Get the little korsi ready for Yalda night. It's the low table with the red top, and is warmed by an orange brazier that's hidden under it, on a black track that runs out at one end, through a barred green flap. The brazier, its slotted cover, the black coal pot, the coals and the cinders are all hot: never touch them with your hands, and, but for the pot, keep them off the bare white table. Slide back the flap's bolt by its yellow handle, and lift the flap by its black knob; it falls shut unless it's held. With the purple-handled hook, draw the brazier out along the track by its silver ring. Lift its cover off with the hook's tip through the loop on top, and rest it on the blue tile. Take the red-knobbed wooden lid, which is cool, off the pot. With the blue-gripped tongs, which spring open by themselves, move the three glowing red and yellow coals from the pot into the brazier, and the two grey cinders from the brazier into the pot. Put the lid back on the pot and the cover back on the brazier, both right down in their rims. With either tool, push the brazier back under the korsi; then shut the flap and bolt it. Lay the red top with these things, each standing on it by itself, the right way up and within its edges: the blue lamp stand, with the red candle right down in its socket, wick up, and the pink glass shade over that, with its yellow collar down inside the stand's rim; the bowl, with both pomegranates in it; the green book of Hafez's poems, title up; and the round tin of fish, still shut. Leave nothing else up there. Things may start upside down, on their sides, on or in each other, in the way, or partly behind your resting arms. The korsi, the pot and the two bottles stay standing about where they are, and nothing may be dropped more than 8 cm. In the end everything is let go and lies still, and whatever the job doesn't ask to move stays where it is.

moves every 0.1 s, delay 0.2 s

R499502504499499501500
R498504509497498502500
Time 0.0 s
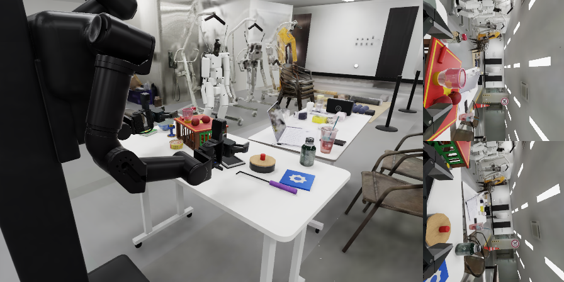C521 R527592503565498576576509435107e430569408 L448580587572489568569503428107e345571495

R495505519495495503491e520499489
R494506525493493504491e529499486
R491509532491490505483
R491509535491490506488
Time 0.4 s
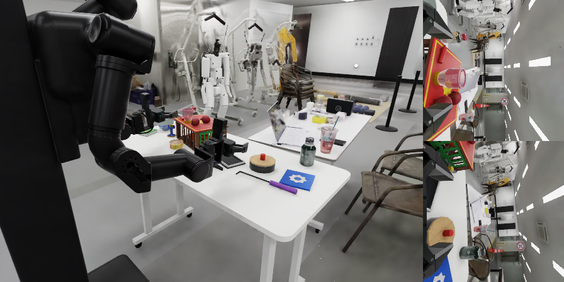C521 R525596510559510580580509440098e435569406 L448580587572489568569503428107e345571495

R494505527494493504492e529499499
R494504527494493504488e534498499
R492511531490491505490
R494505528493492504492
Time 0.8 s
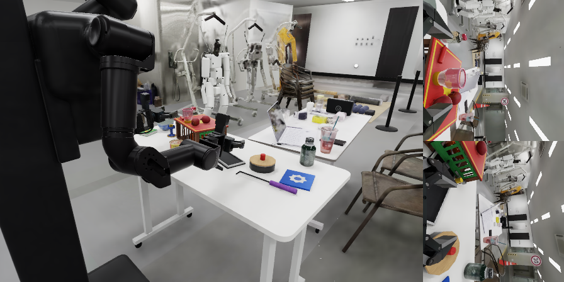C521 R522601522549524584585509448083e446569407 L448580587572489568569503428107e345571495

R495503528494492504487
R493510531491492506489e531497518
R494506528493493505492e530496516
R495505528493492504488
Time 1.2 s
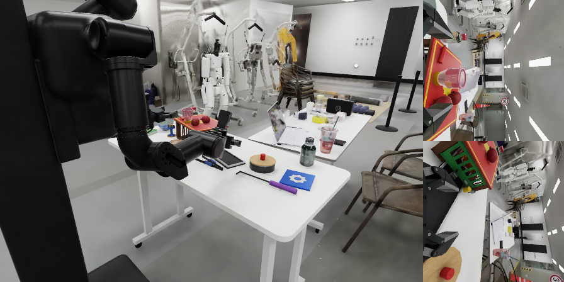C521 R519604532538536585589512456070e454568412 L448580587572489568569503428107e345571495

R493511531491491505489
R495505528493493504493
R494504529494493505488
R493508528493493505490e524490529
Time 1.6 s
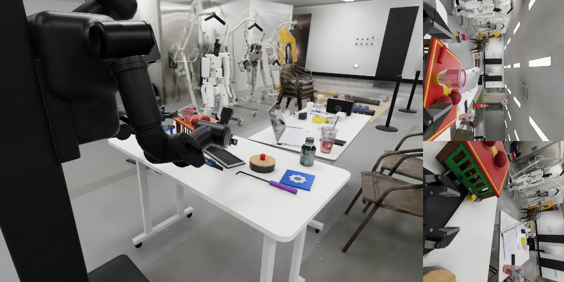C521 R517609543524549584593514465058e466566422 L448580587572489568569503428107e345571495

R495505527494494504493e524488528
R499502516496496502500
R499502513497497502492
R496504513497496503492
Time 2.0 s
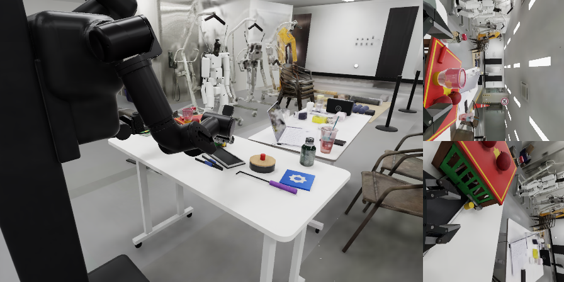C521 R515611551516556581594516470050e472563430 L448580587572489568569503428107e345571495

R496503514497496502495
R498502511497497501500
R497502510498498502500e511492510
R498501507e511492506
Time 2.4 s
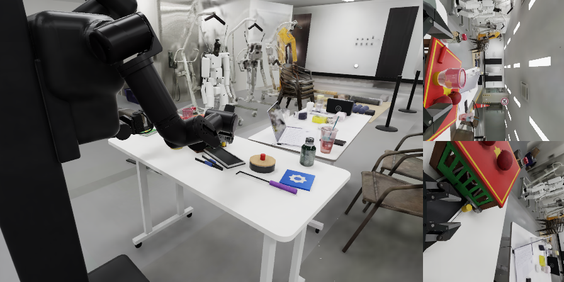C521 R514613555511560579595518474043e475561436 L448580587572489568569503428107e345571495

R501501505498499500500
R500502505497498500500
R499501508498498501500
R498501506
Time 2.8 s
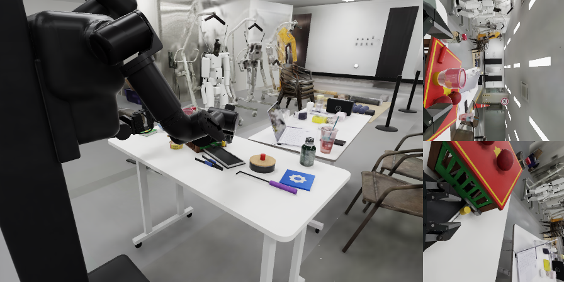C521 R514614558508562578595519475043e478559439 L448580587572489568569503428107e345571495

R498500503
Re504497500
Re504497500
R502500499
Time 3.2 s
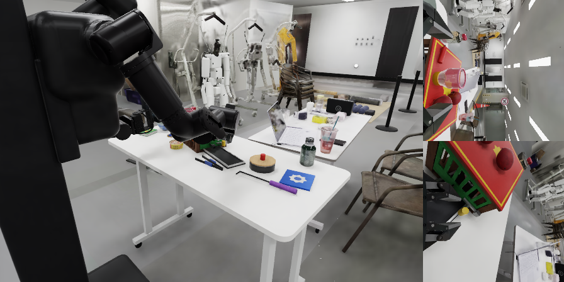C521 R513614559506563578595521476043e479557440 L448580587572489568569503428107e345571495

R502500500
hold
hold
hold
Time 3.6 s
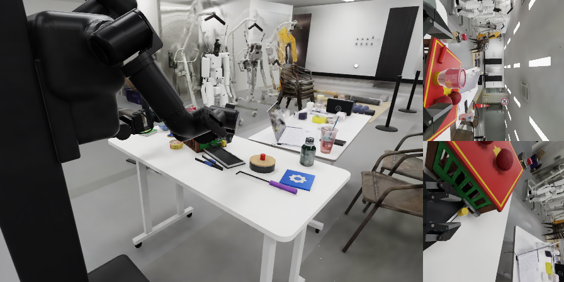C521 R513614559507563577595520476043e479557440 L448580587572489568569503428107e345571495

hold
hold
hold
hold
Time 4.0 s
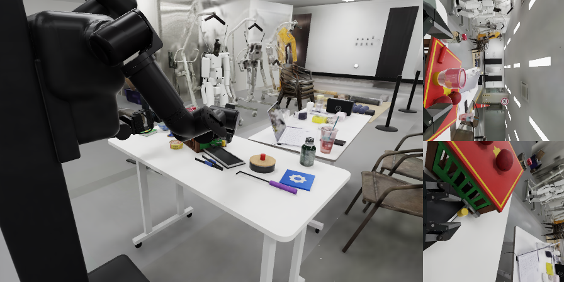C521 R513614560506563578595520476043e479557441 L448580587572489568569503428107e345571495

R501503502
R501506505
R499510512
R498513517
R498513518
R499511516e502489523
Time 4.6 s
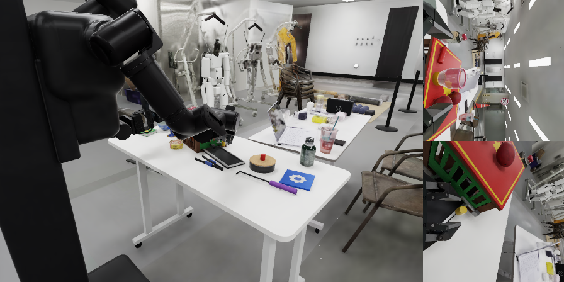C521 R514619564507563577595520475043e479555446 L448580587572489568569503428107e345571495

R499506511e504490515
R501504506
R499504506
R497502504500499500460
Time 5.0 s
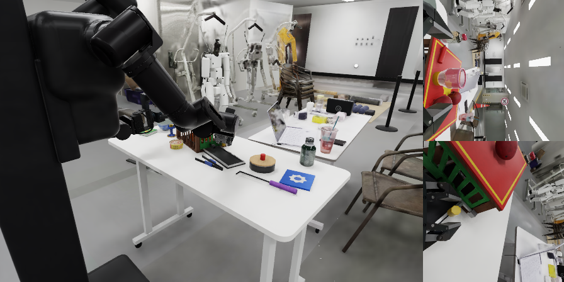C521 R515621567507563577595520475043e479553452 L448580587572489568569503428107e345571495

R497500502500499500460
R498499501500499500470
R499500501500500500479
R499500501500500501479
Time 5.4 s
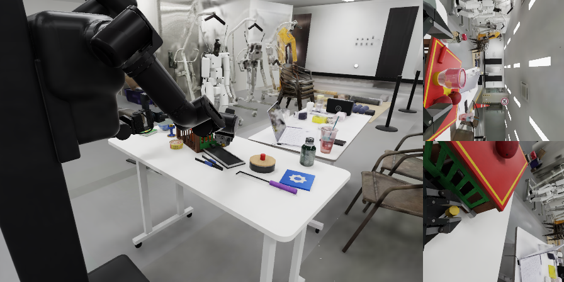C521 R514622568507563577595520476023e479552453 L448580587572489568569503428107e345571495

R499500501500500501479
R498500500
R496500499
R494499498
R492499497e505501491
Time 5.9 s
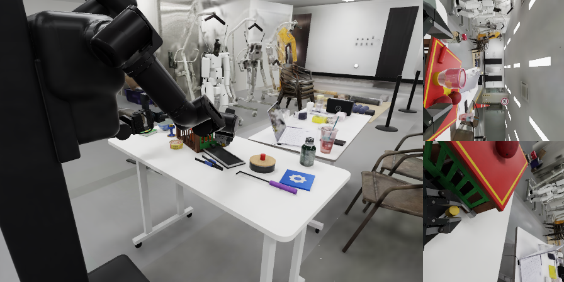C521 R514622568507563577595520476023e479552453 L448580587572489568569503428107e345571495

R494500498e506499493
R494500497
R493500497
R494500498
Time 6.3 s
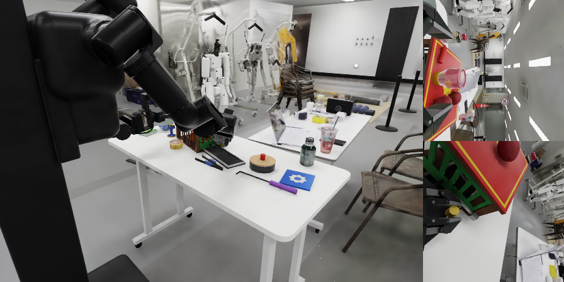C521 R512622567507563577595520475023e480553450 L448580587572489568569503428107e345571495

R496500499
R496499498
R496499499
R498500500
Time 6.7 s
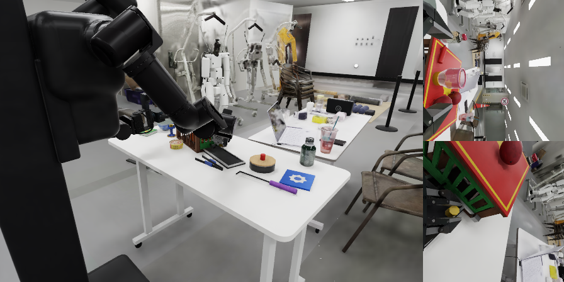C521 R511622566507563577595520476023e480553449 L448580587572489568569503428107e345571495

R498500500500499500517e504498499
R499499500500499500517e504498499
R499500500500499500515
R501500500500500500505
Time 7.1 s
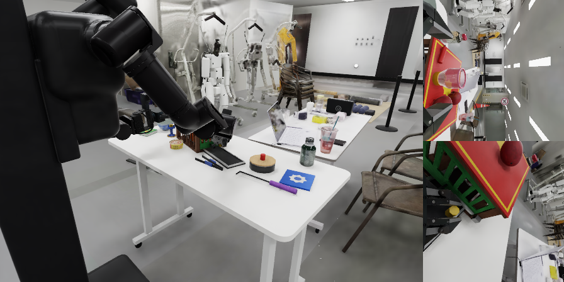C521 R510622566506563577595520476034e481553448 L448580587572489568569503428107e345571495

hold
hold
hold
hold
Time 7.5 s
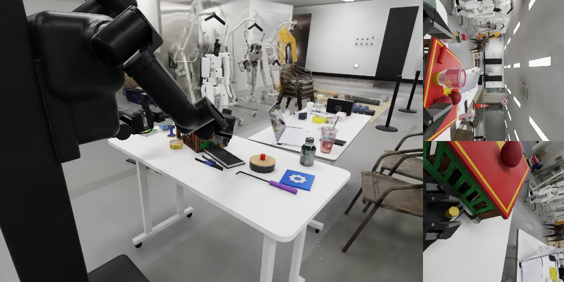C521 R510622566506563577595521476039e481553448 L448580587572489568569503428107e345571495

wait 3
R500497496
R500494492
R500490484
R500487477499499499500
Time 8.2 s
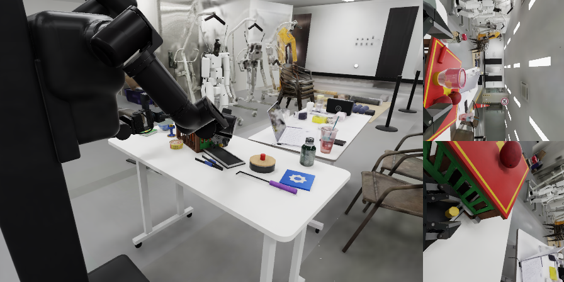C521 R510620564506563577595520476039e483553444 L448580587572489568569503428107e345571495

R505487470497496498500
R509488467495493497500
R509492478496495498500
R510497479495493497500
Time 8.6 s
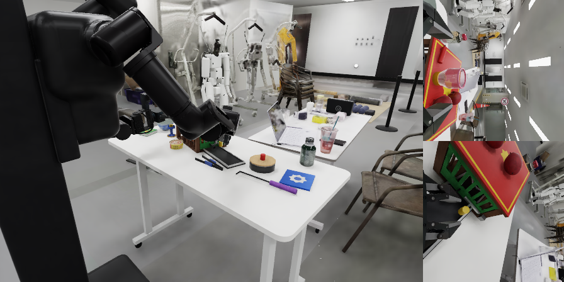C521 R512615553504567574597517481039e488552435 L448580587572489568569503428107e345571495

R513499474493490495500
R517499476493492495500
R515499477493491496500
R516501473491489495500
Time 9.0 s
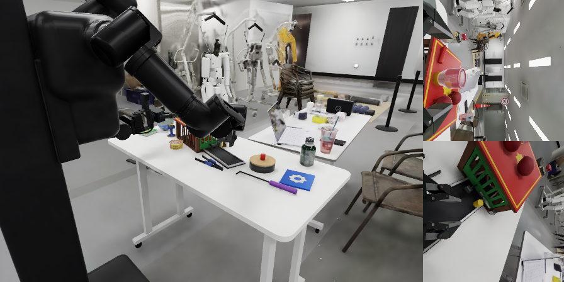C521 R517615544498573568599511491039e494547430 L448580587572489568569503428107e345571495

R517501477493491495500
R516500478493491495500
R517501472491489495500
R517500476492491495500
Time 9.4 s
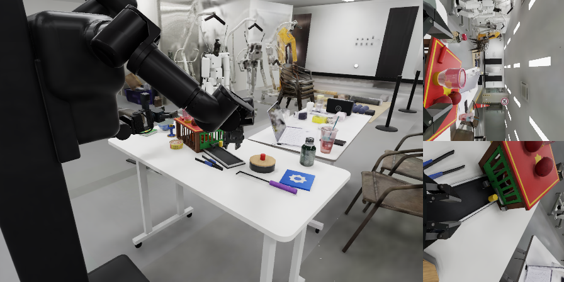C521 R521616535495580560600505503039e499542427 L448580587572489568569503428107e345571495

R517500477493491495500
R517502472491489495500
R517501475492491496500
R517500477493491495500
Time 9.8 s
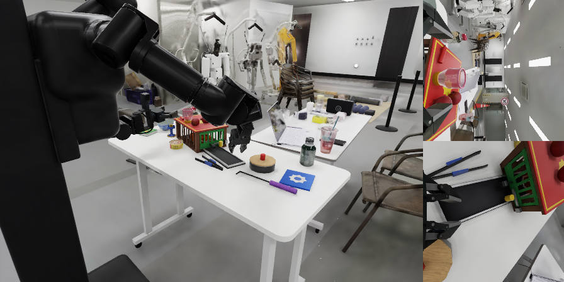C521 R528616524492587549599499517039e503536425 L448580587572489568569503428107e345571495

R518501473491489495500
R516501475492491496500
R517501476493491495500
R518502472491489495500
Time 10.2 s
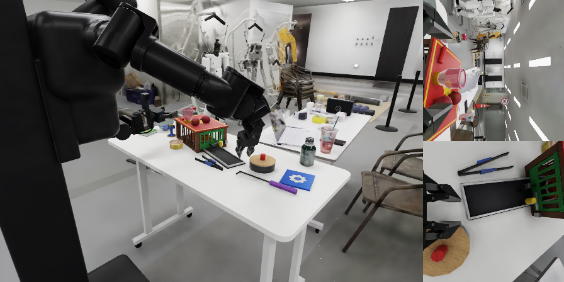C521 R535617514492592538595496531039e506531423 L448580587572489568569503428107e345571495

R516501475492492496500
R516500476493492495500
R518501472491489495500
R516502476492491496500
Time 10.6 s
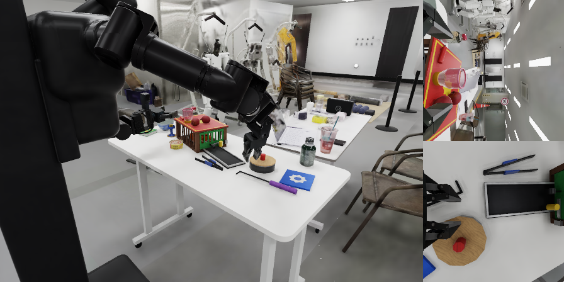C521 R541617504494596527590494544039e508527422 L448580587572489568569503428107e345571495

R517501476492491496500
R517501471491489495500
R516501475493492496500
R515501476493492496500
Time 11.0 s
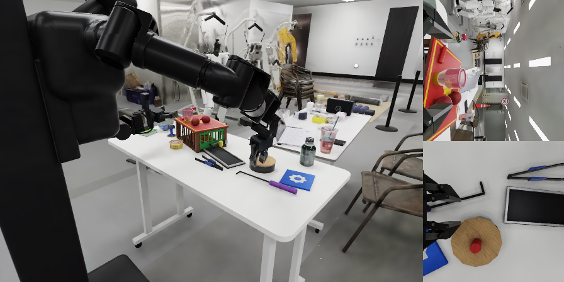C521 R548618492497599513581495559039e509524420 L448580587572489568569503428107e345571495

R516501475492491495500
R516501476492492496500e500500496
R509501486495495498500e499502498
R505502489497496499500
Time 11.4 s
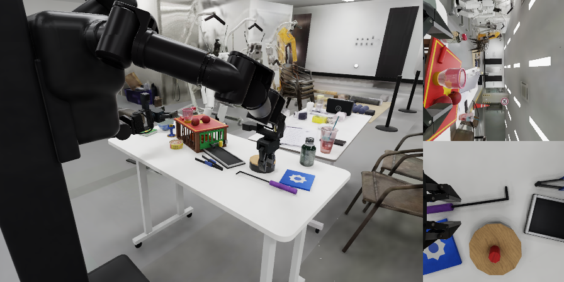C521 R554618484502600503573496568039e510523419 L448580587572489568569503428107e345571495

R505502488496495499500
R508501486496496498500
R507500490497497498500
R505500492497498499500
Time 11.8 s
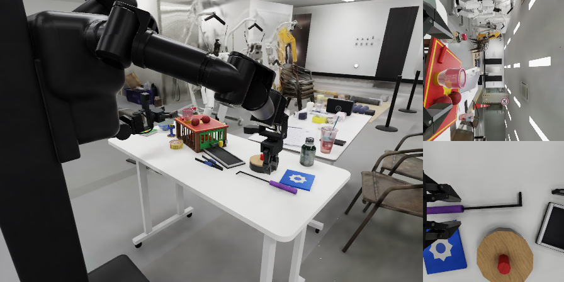C521 R556619479504600499569498572039e510523418 L448580587572489568569503428107e345571495

R503500494
R503500495498498499500
R503500494498497499500
R504500493498497499500
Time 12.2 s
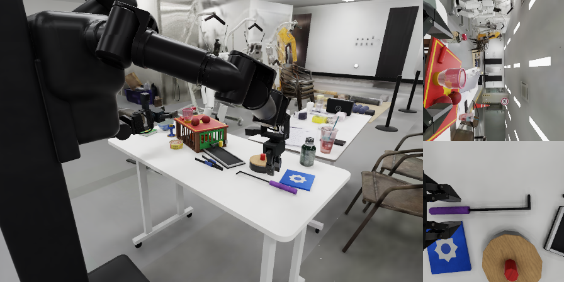C521 R558619477506600496566499575039e510522418 L448580587572489568569503428107e345571495

R503500494
R501500497
hold
hold
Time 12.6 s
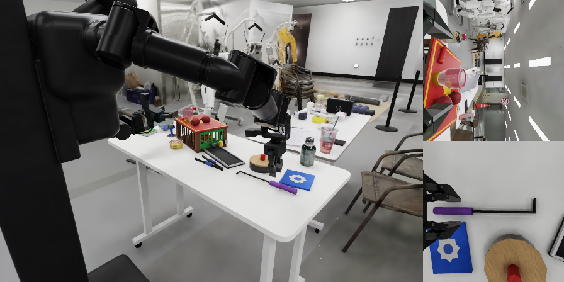C521 R559619475507600495565500576039e510522418 L448580587572489568569503428107e345571495

hold
R500505499
R500509499
R499518500
R499524500499501500500
R498525499
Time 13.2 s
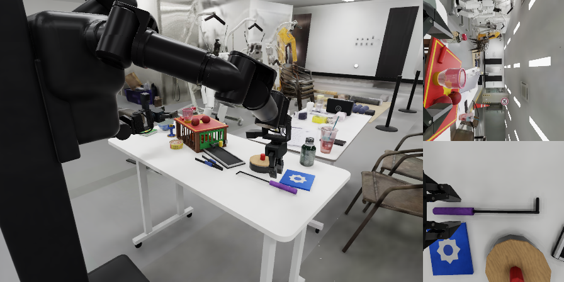C521 R560623474507600495565500576039e509524420 L448580587572489568569503428107e345571495

R498523500
R498514500
R498508500
R499507501
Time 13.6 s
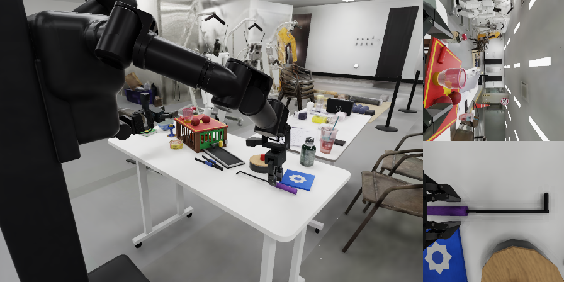C521 R560630474507600494566500575039e508527424 L448580587572489568569503428107e345571495

R499506501501500500462
R498503500500500500462
R498501500500500501473
R499501500500500501481
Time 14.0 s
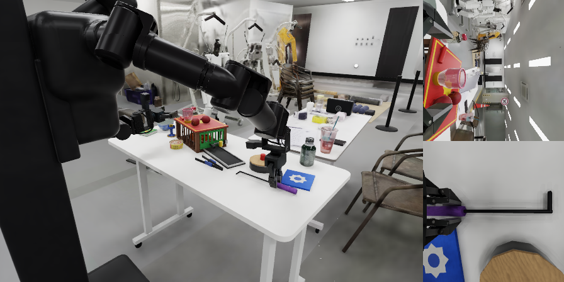C521 R560631474507600494566500575020e507528425 L448580587572489568569503428107e345571495

R499501500500500500481
R498501501500500500481
R498494501
R500488500
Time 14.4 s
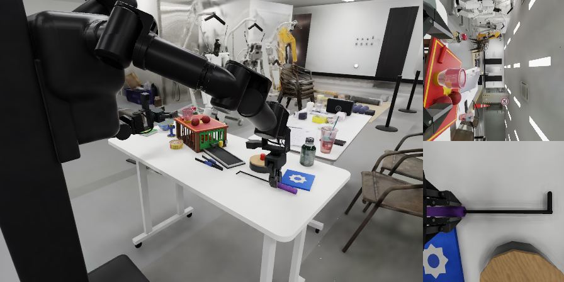C521 R560631474507600494566500575020e507528424 L448580587572489568569503428107e345571495

R502483500
R502482501
R502489501
R502495501
